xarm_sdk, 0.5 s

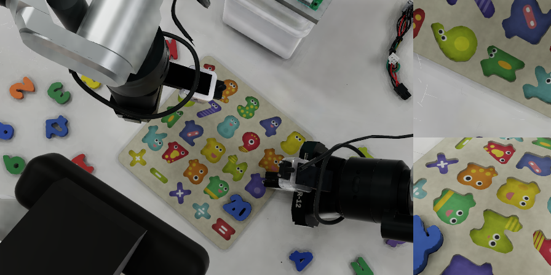R 272 -92 20, -31 76 -56, 92 38 0, 0. L 277 145 79, 1 0 -100, -93 -37 0, 32. Camera 148 -45 826, 15 10 -98, 54 -84 0
right.set_servo_cartesian([272.1, -91.9, 19.9, 179.6, -55.7, 112.7])
right.set_gripper_position(0)
left.set_servo_cartesian([276.6, 144.8, 78.8, -179.8, -0.4, -68.2])
left.set_gripper_position(317)

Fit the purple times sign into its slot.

right.set_servo_cartesian([272.1, -93.7, 17.0, 179.8, -55.2, 112.4])
left.set_servo_cartesian([266.7, 126.6, 70.0, -178.8, -0.5, -89.4])
left.set_gripper_position(213)
